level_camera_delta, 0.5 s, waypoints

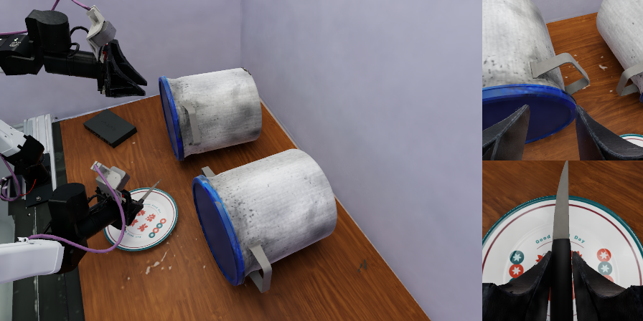R -269 707 469, 47 35 81, 87 -1 -50, 16. L -239 467 648, 97 24 11, 11 1 -99, 37. Camera 786, 0 75 66, 100 0 0

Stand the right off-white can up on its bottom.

R500548500501502500484 L500498500500500498501
